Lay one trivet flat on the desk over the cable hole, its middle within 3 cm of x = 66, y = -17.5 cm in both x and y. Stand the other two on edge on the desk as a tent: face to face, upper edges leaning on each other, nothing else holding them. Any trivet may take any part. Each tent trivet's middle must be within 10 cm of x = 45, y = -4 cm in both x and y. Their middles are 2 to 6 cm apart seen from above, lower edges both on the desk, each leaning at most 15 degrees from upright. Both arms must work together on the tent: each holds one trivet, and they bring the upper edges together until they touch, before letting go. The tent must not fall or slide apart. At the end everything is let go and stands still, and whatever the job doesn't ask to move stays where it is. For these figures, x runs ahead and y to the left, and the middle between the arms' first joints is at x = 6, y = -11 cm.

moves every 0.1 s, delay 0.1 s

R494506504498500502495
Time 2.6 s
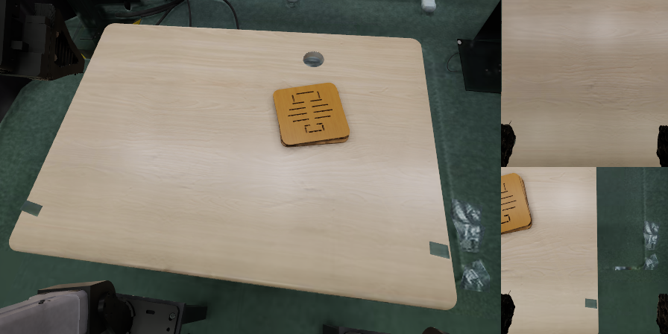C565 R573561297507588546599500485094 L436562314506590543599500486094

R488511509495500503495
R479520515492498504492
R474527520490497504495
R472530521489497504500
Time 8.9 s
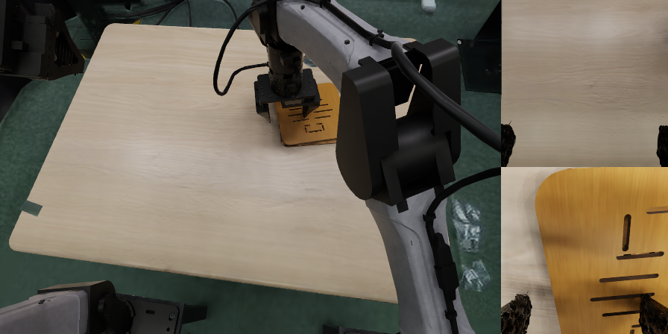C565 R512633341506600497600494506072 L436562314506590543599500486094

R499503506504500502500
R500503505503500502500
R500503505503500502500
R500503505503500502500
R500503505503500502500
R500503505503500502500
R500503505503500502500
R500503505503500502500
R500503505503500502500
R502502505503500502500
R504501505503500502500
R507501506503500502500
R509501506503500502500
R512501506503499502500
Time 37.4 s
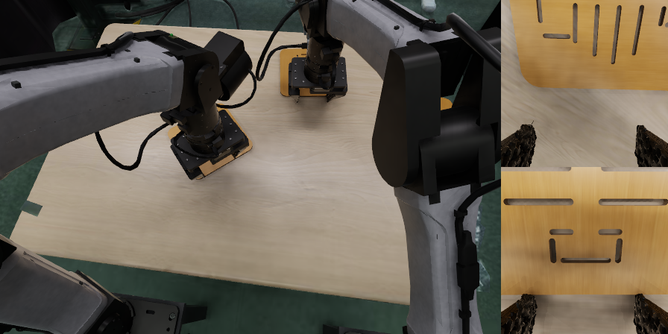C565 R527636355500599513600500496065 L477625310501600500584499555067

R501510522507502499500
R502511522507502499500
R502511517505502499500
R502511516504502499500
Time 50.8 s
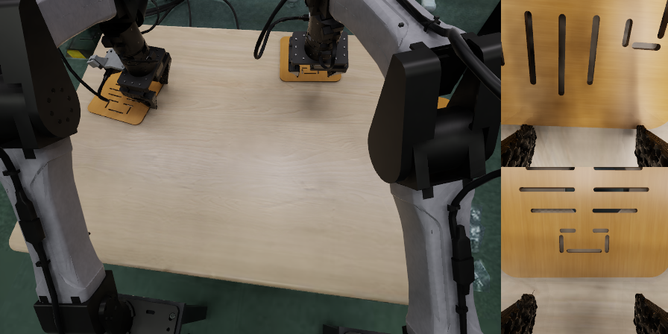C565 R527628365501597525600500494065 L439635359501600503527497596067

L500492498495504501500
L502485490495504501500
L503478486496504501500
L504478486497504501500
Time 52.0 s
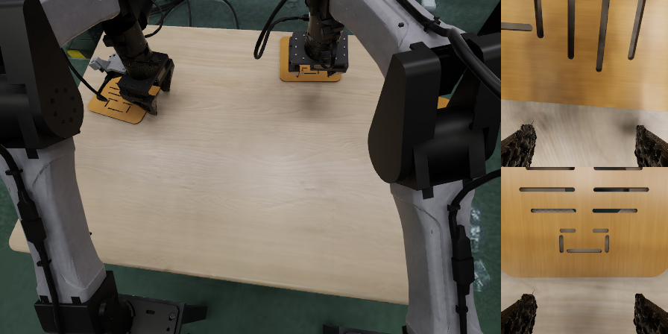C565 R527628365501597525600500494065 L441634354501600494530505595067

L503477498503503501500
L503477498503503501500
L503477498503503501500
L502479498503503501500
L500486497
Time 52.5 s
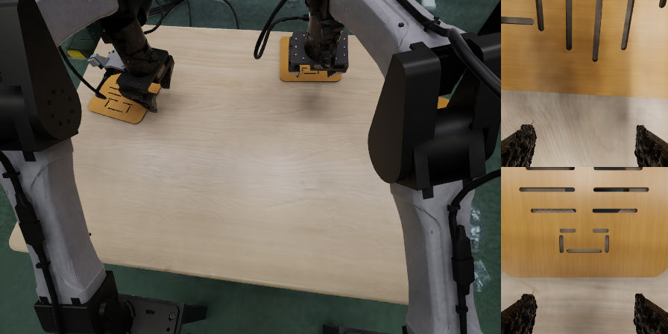C565 R527628365501597525600500494065 L442631354501600497532503595067

L499496497
L498503497
L499505498
L499504499
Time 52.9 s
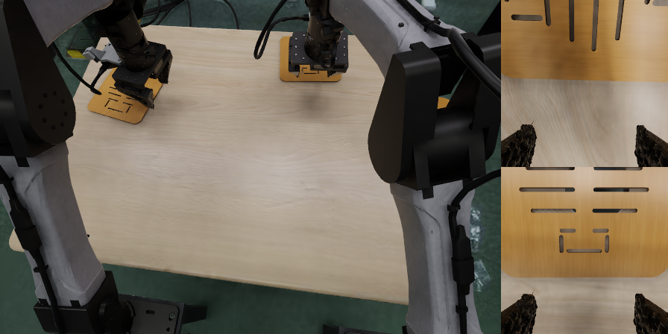C565 R527628365501597525600500494065 L442627353500600498533502594067

L499504499
L500503500
L500503501
L500502501
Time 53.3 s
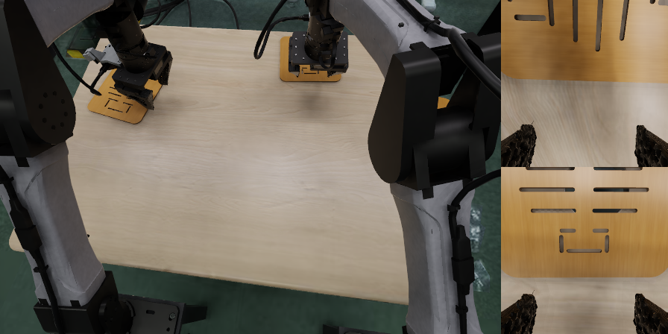C565 R527628365501597525600500494065 L442628353500600497533502594067

L500502501
L500502501
L500502501
L500502501
L500502501
L500502501
L500502501
L500502501
L500502501
L499507503
L499513504
L499512504
L499515505
L498514505
L498515504
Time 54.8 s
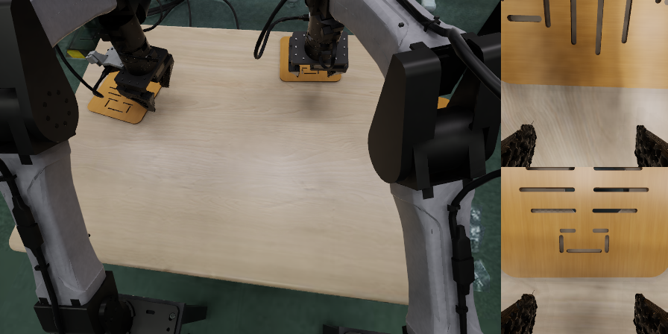C565 R527628365501597526600500494065 L442630353500600496533503594067

L498513504
L498512504
L498512505
L498512504
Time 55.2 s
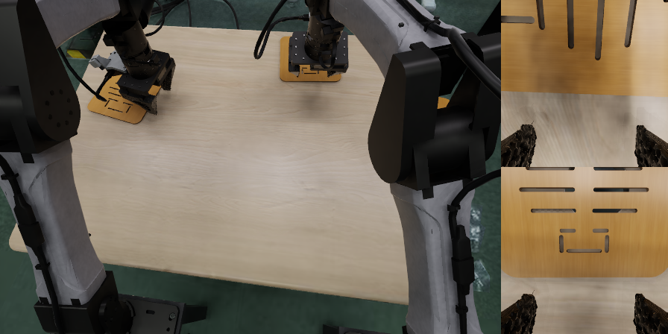C565 R527628365501597526600500494065 L442633353500600496533503594067

L498512504
L498512503
L498510503
L498508503
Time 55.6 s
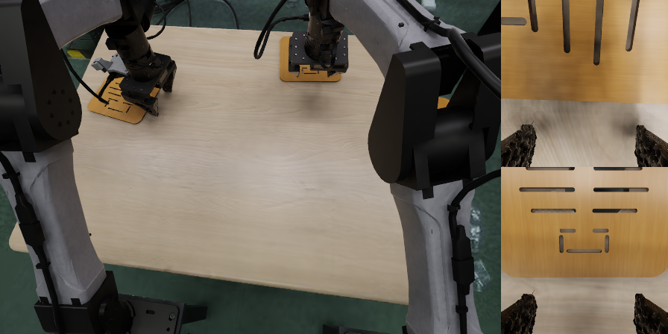C565 R527628365501597526600500494065 L442635353500600496533503594067

L498506504
L498505504
L498505503
L498505503
L498505503
L498505503
L497504504
L495504505
L492503506
L490503507
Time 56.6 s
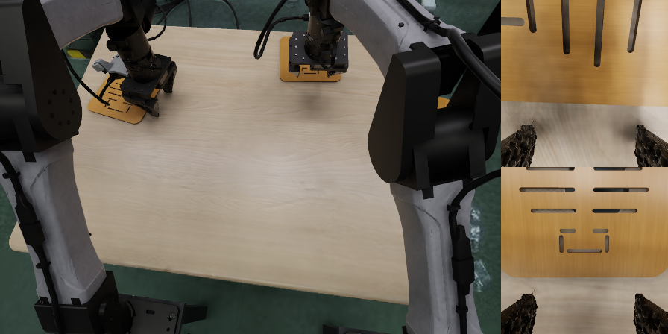C565 R527628365501597526600500494065 L442635353500600497533503594067

L488503508
L485504510501498500500
L482504512500495500500
L481504512500493500500
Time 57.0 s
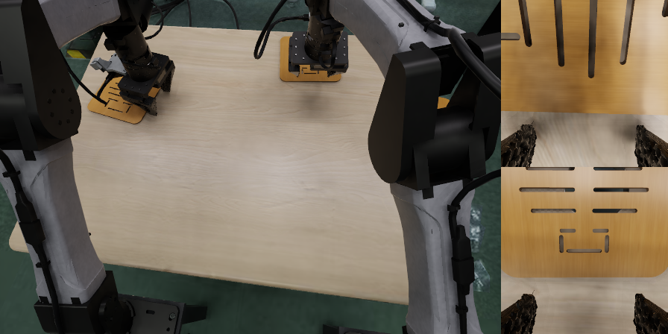C565 R527628365501597526600500494065 L440635355500600498534502594066

L480504511499492500500
L479505507498490500500
L477506507498489500500
L476506507498487500500
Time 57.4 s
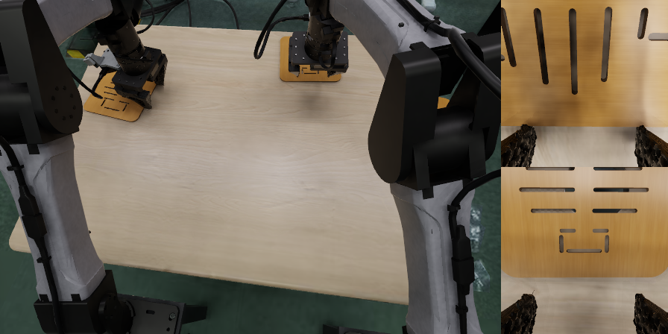C565 R527628365501597526600500494065 L436636359500600499529501596066

L473507507498487500500
L472508506497486500500
L471507505497487500500
L470506504497487500500
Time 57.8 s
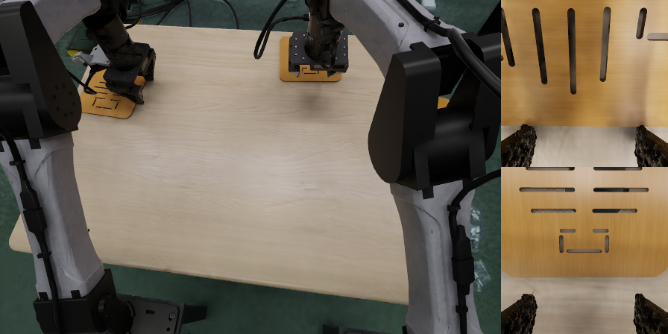C565 R527628365501597526600500494065 L430636363501600500520500598066

L470506503497487500500
L470507502497487500500
L477506500497489500500
L479506498497490500500
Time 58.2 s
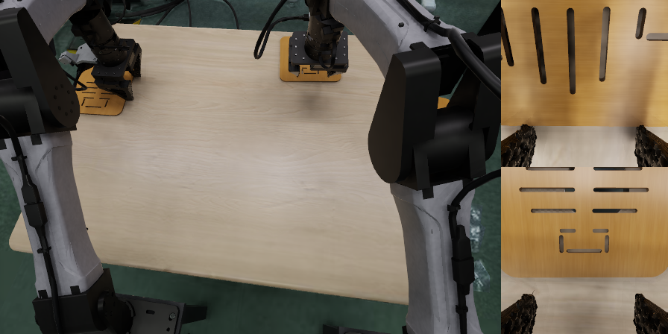C565 R527628365501597526600500494065 L422636366501600500510500600066

L480506498497491500500
L480505498497491500500
L482505498497492500500
L483505496497492500500
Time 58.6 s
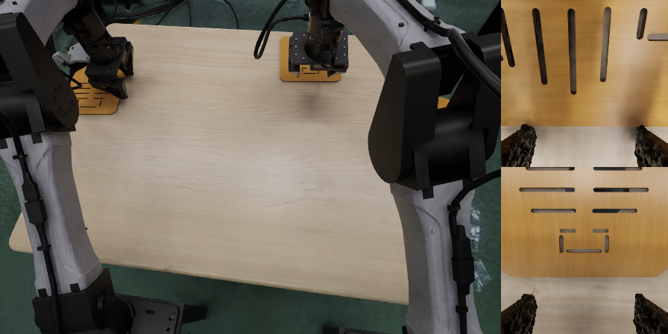C565 R527628365501597526600500494065 L419636367501600500504500600066

L485507494497492500500
L484508493497492500500
L483507493497492500500
L483508493497492500500
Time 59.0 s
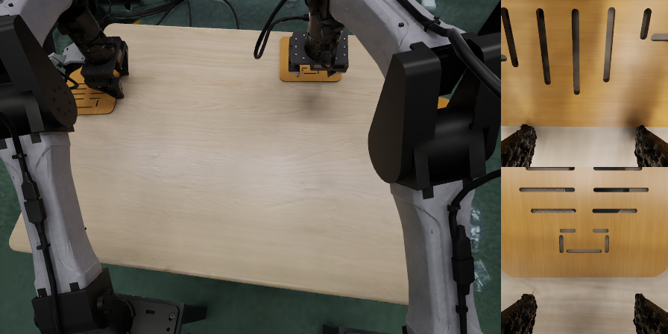C565 R527628365501597526600500494065 L416636367501600500500500600066

L485508494497493500500
L488508494497494500500
L490508495497495500500
L491508495497496500500
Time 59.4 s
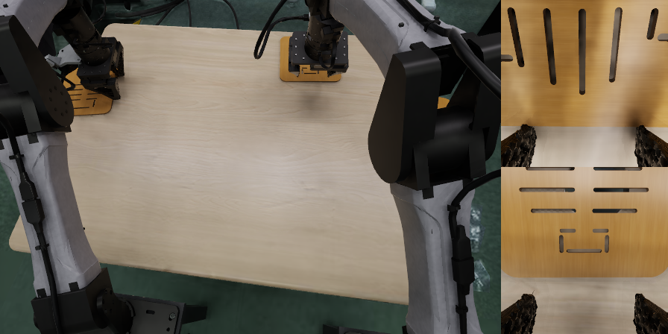C565 R527628365501597526600500494065 L414636367502600500498500600066

L500500500500500500500
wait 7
R500498499501501503500 L500499500
R501495498503503507500 L500497500
R508492492505506513500 L500492500
R512490490508509518500 L500486500
R518488489511512522494 L500477499
R521487490513513523494 L500468499
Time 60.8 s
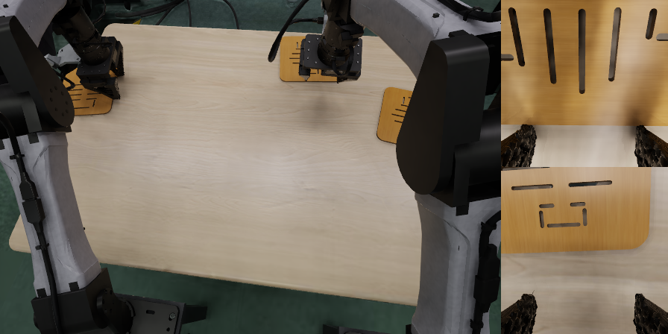C565 R532625358496596527599508487064 L414635367501600500497500600066

R510491498511509518500 L500473498
R510492498512508517500 L501480495501501498500
R511494494512507517500 L501489492502502496500
R512498486509507516500 L501491492503503496500
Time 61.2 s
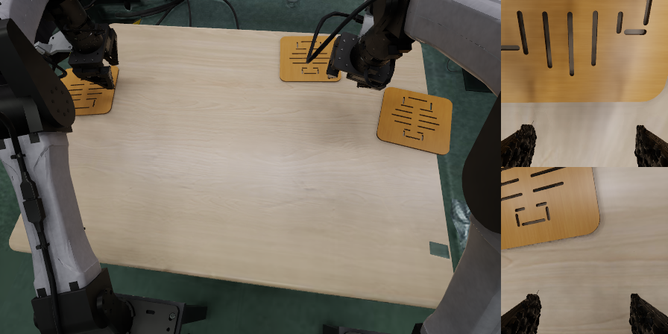C565 R541621353486592537594523477060 L414630367501600500497500600066

R519494488510509516500 L498477500513504495495
R521492490512509516500 L496461509522506494495
R519494487511508515500 L495456511525506493500
R520494485511509515495 L493457515529507493500
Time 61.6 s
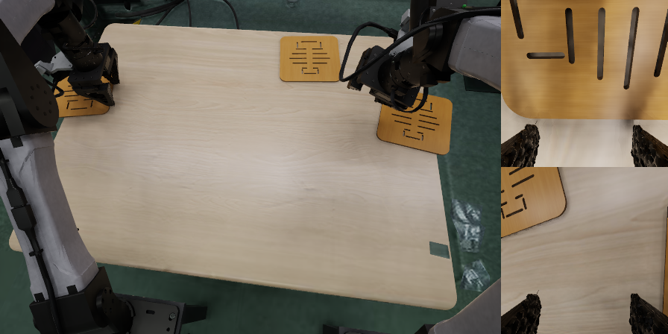C565 R550620345481587545588536468060 L413633360505600498499502600062

R521494486512509515495 L493462513529508493500
R520495485512508514500 L495466511528508493500
R522495485512509514500 L492464512530508495500
R522495485513509513500 L490462511531509496500
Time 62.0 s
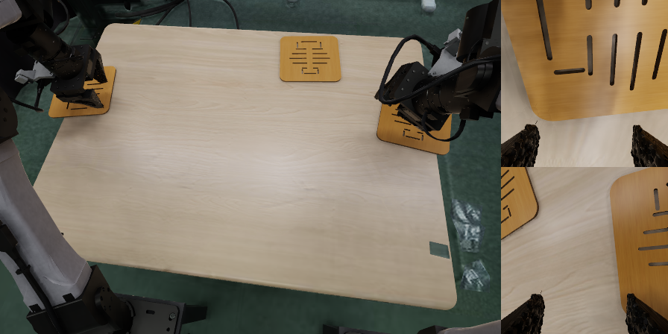C565 R560619337479581554579547461055 L409630356512598513501487599062

R520495486513508512500 L490461511531509497500
R521495485513509512500 L487460510532509499494
R523495485514509512500 L486460508533509500494
R520496486514507511500 L488462508531509501500
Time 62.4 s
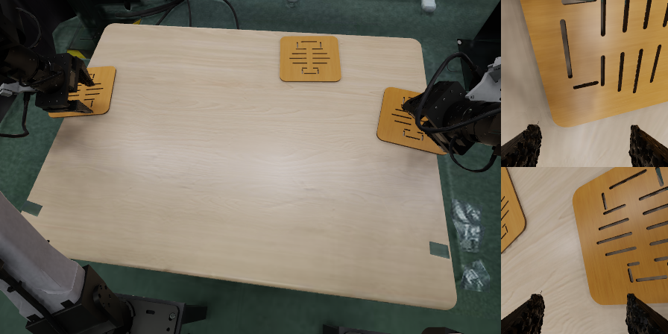C565 R569618329480574564568557455055 L404628352516594529503471596058

R521496486515508511500 L485461508533509503500
R521496485517508510500 L484460508535510504500
R516496488515506509500 L487461508532509505500
R518496489518505509500 L484460508534510508500
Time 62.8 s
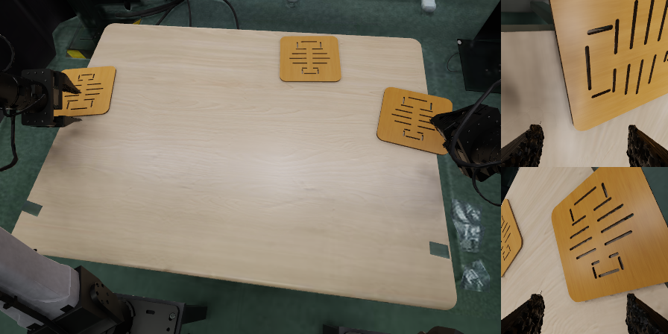C565 R579619321485566574556567452055 L399627346518588544505455589057

R517496491520504509500 L484459509535511510500
R512498492518502508500 L487461510531510509500
R505498498517499506500 L485460510532511511500
R498497504517495505500 L486460511533512513500
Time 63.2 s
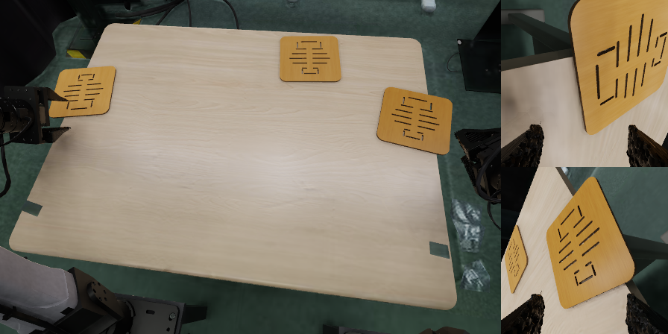C565 R587619315489555583547576456055 L394626342517580558508440580057

R495502503514495505500 L489462509530511513500
R494504502509495505500 L489461510530511515500
R493502503506495503500 L491460513530512516500
R493502502505495502500 L492460511529512516500
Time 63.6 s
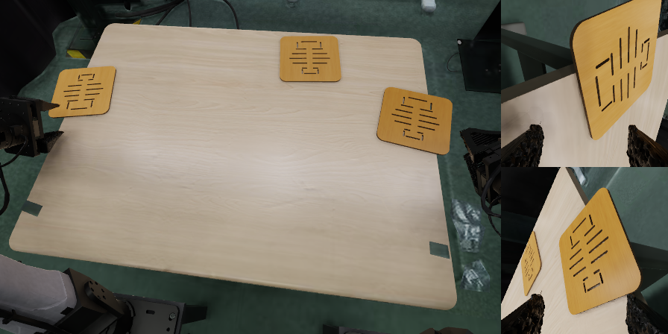C565 R588618316488546588545582464055 L390627339515571569515429569057

R493504501503496503500 L493460512525511514500
R493506501503496503500 L494461513525512516500
R493507500502496503500 L495464513526513517500
R493506499501497503500 L496468510526513517500
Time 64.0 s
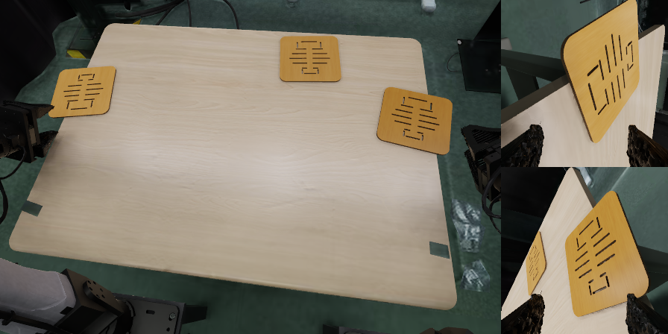C565 R587618317486544589546582467055 L388626339514563577523423559057

R495503499 L497470510525513517500
R498501500 L498473511524513516500
L501476511520512513500
R500502499 L502477510516510510500
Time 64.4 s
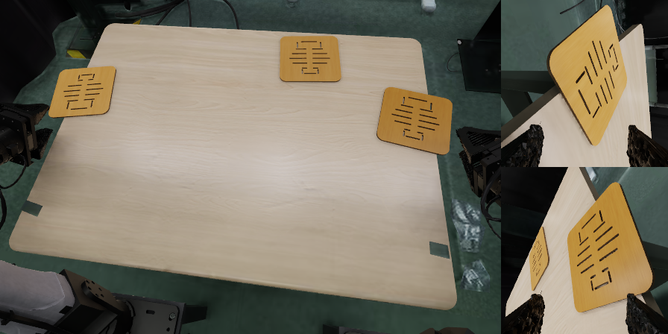C565 R586619317483542589545584469055 L386625339513553584534418547057

L502475510514508509500
L502476509512507508500
L503478508511507506500
L504479507510507506500
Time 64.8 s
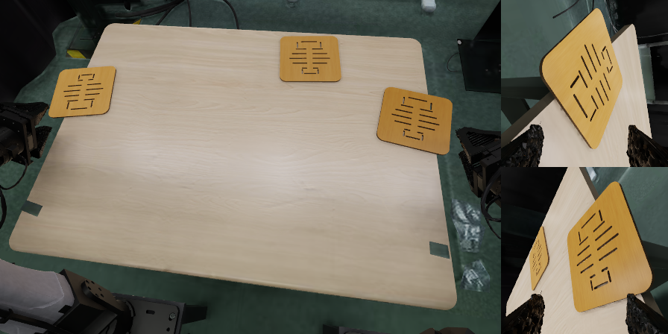C565 R586619316483542589545584469055 L386624340513550586537418542057

L503481506509506505500
L502484504507504504500
L501488503505502503500
L500491501503501502500
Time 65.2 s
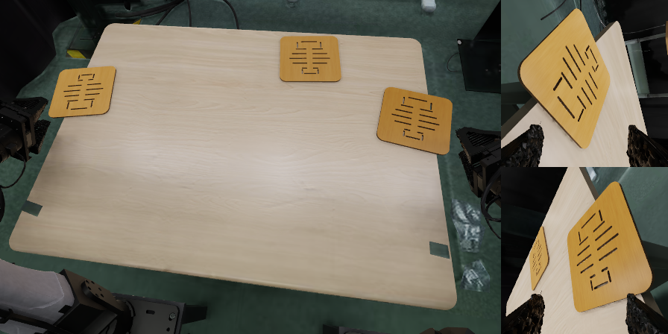C565 R586619316483542589545584469055 L387621341516545588542416535057

L499493501
L499494500
L498495500
L499496500
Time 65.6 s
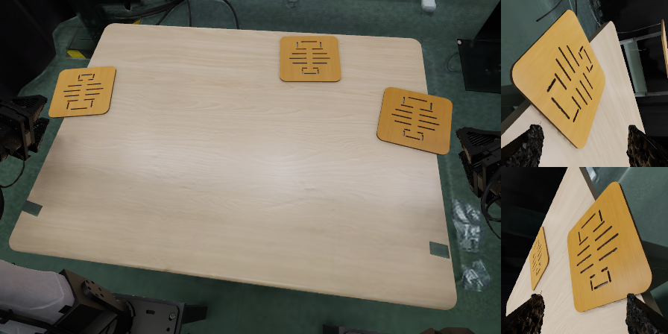C565 R586619316483542589545584469055 L387620341516543589543416533057

hold
hold
hold
hold
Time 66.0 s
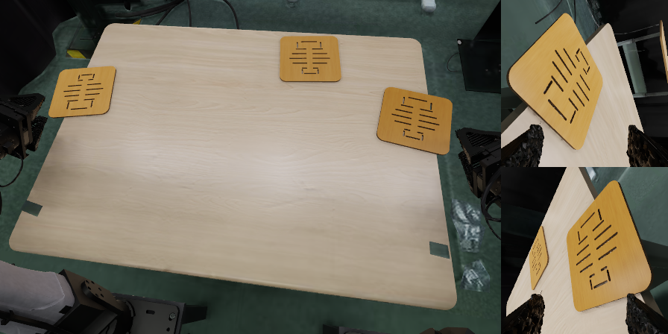C565 R586619316483542589544584469055 L387619341516543589544416532057

R507500501502502502500 L492502503502499497500
R514500502505504505500 L484502505504498494500
R525503505509505510500 L472505512509498488500
R532502510514505513500 L463510519512499484500
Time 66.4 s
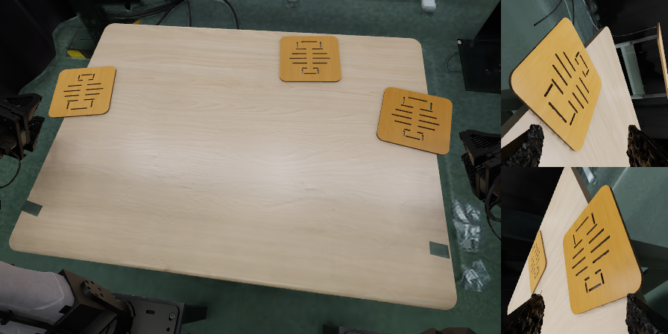C565 R589621316485542590540585467055 L385618341516540590542415531057

R526496512514503510500 L470509519511500486500
R525491520518499509500 L474509522512503485500
R528487528521495508500 L475509526514507484500
R525488525519495506500 L478510523512506486500
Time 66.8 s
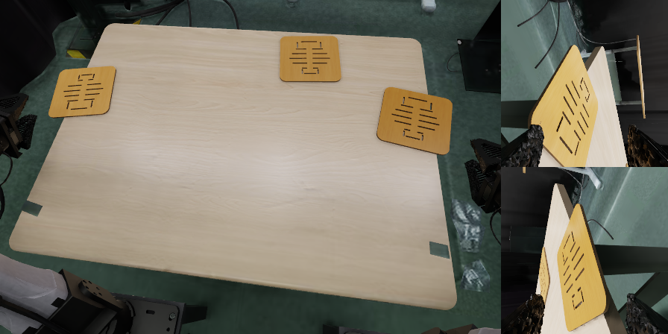C565 R597628317484533593523593471055 L375622347520529594529407523057

R519493525518491508500 L483517522510509485500
R513494527518487509500 L488518523510513483500
R509501531517482511500 L489522529509518483500
R502504528514479512500 L496527527507521481500
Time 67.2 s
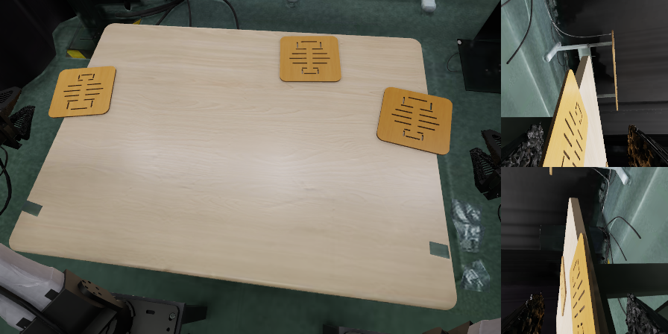C565 R604632324476517595512598485055 L368627355530515594518402510057

R490500525511477510500 L510524524503522483500
R480498524508477507500 L520522523501522485500
R479495516505482504500 L522517515499517488500
R475496514503486502500 L527515515498513491500
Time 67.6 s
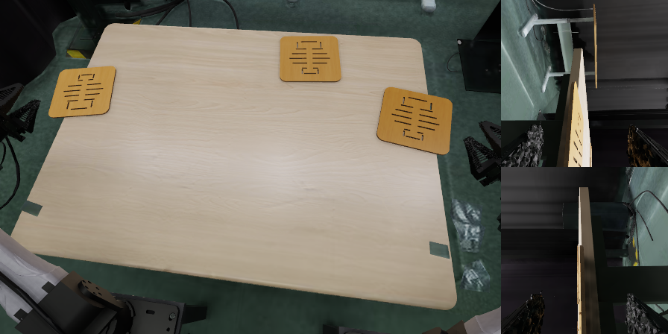C565 R605635332458504591502600496055 L366631362548505588507400501057

R477497512502491501500 L528516512497509493500
R482500511502494500500 L521517510497506495500
R484501511502495499500 L519518511497505496500
R487502511502496499500 L517519510497504496500
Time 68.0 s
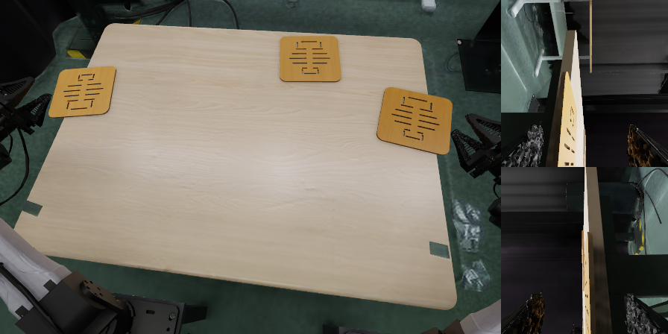C565 R599634335450503587500600497055 L372631365555503583504400500057

R488502511502497499500 L516519510497503496500
R489502510502497499500 L515520510497503496500
R490501510502498499500 L515520510497503496500
R491501510 L514520509496502496500
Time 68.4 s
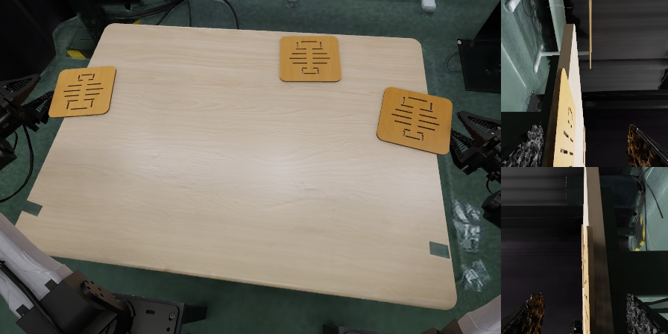C565 R595634337448503585500600497055 L375631367557502582504400500057

R491501511502499499500 L514520510496502496500
R492501510 L512520509496502496500
R495501509 L510519508497501496500
R498501508 L507519506497501496500
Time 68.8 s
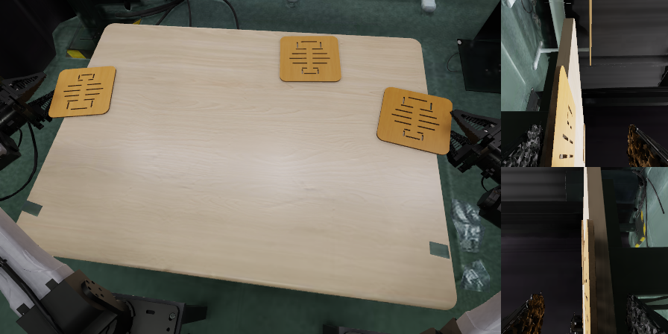C565 R593634338445503584500600497055 L377631368559502581504400500057

R500501507 L506520505496500496500
R500501507 L506520505496500496500
R500501507 L506519505496500496500
R500501506 L505517505497500496500
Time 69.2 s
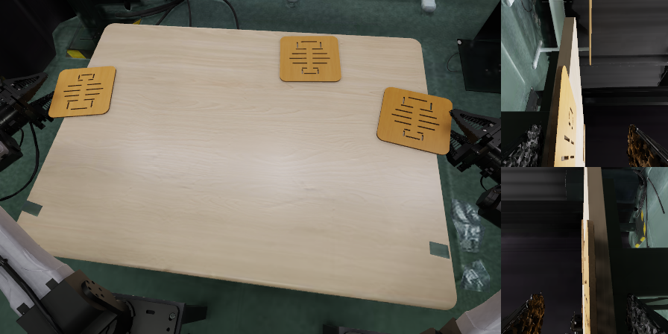C565 R593635338445502584501600498055 L378632368559502580503400500057

R500500504 L503512503497500497500
R500500502 L500504502
L497498502
L497497502
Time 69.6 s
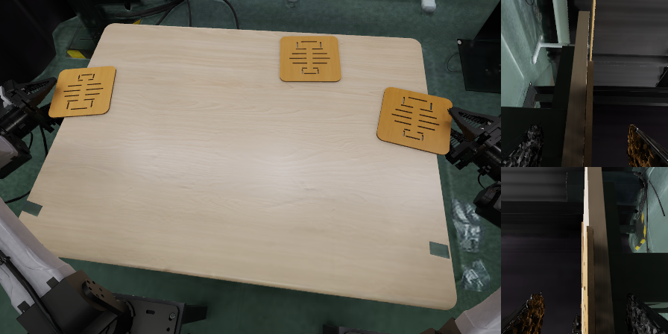C565 R593635340446502584501600498055 L380636369561503580500400503057

L497498501
L498499500
hold
hold
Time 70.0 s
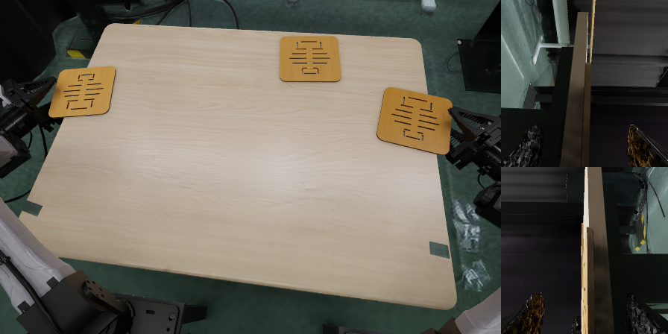C565 R593635340446502584501600498055 L379636369560503580500400503057

L499498500
L499498500
L499497500
L499497500
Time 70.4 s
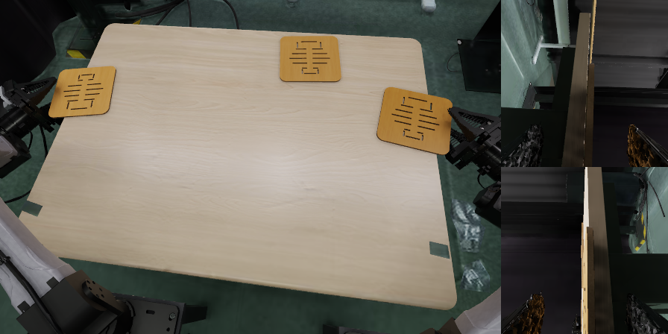C565 R593635340446502584501600499055 L379636369560503580500400504057

L499497500
L499497500
L499497500
L499497500
L499497500
L499497500
L499497500
R500500500500499500460 L500497500501500501460
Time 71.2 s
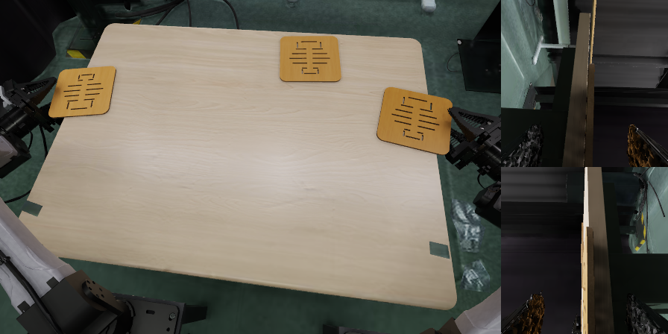C565 R593635340446502584501600498055 L379636369560503580500400504057

R500500500500499500460 L500497500501500501460
R500500500500499500464 L500497500501500501463
R500500500500499500484 L500498500501500500483
L500498500
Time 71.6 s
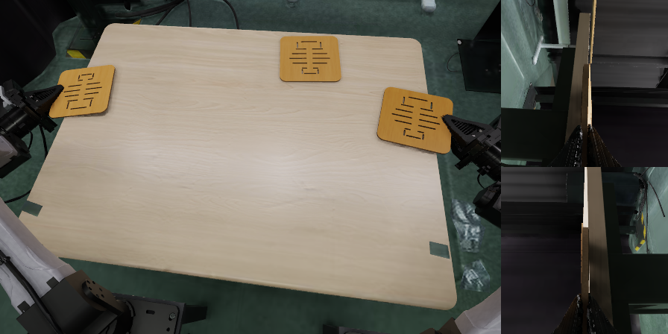C565 R593635340446502584501600498004 L379636369560503580500400503004

hold
hold
hold
L501502500
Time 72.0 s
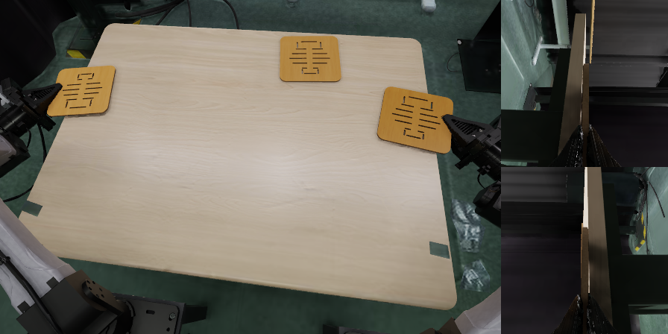C565 R593635340446502584501600499004 L379635369560503580501400503004

L501503500
L500504499
L500505499
L500505499
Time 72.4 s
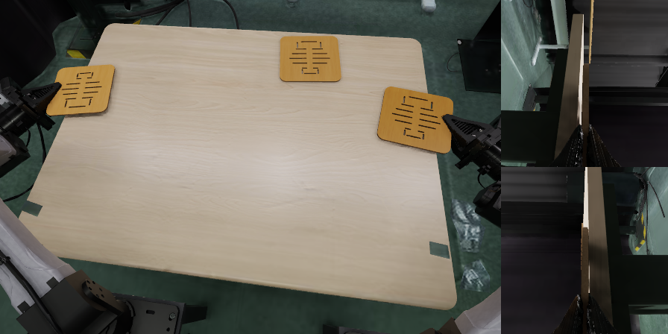C565 R593635340446502584501600499004 L379634369560502580501400502004

L501505500
L501505499
L501505499
L500505499
L501505500
L501503500
hold
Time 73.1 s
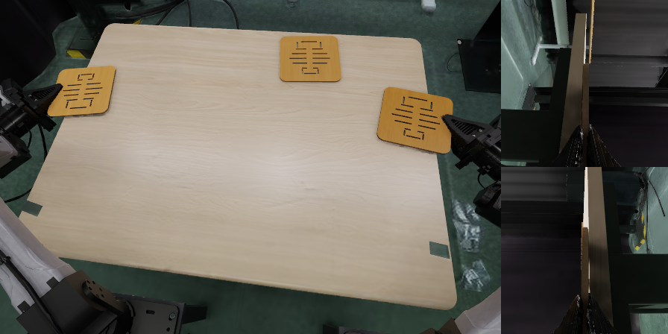C565 R593635340446502584501600499004 L379636369560502580500400503004

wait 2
R500487497 L500487498
R500475495 L499475495
R497469487500502501496 L500470487499498500497
R494465480500503500496 L502465481498497500497
R493465477496505505496 L504460478495493497497
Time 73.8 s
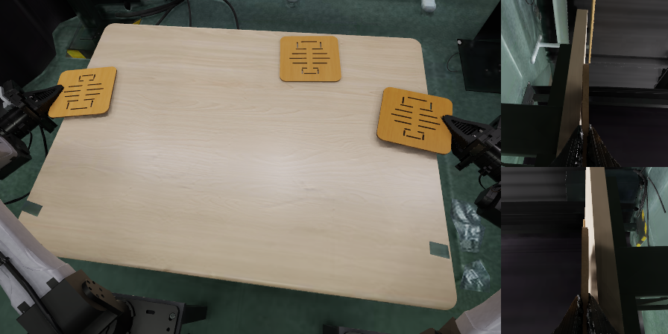C565 R591633338446503584499600496004 L381635367560503580498400505004

R493467476491507510496 L504459478492490494497
R489470477486507514497 L511462479487489490497
R487473479484508516497 L518466482484489488497
R484477481482508517497 L526469485481491486497
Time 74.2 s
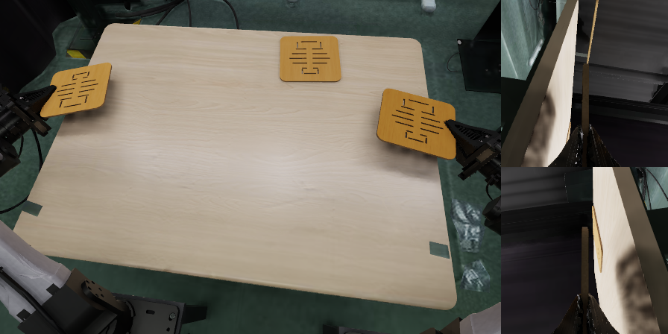C565 R586624330448505585489599487004 L384626360553507584491401514004

R480482481480508519497 L533472487479492486497
R476486483478506519497 L541477491478495486497
R473488484478504518497 L548482492477498486497
R477493489482503514497 L540489493481499489497
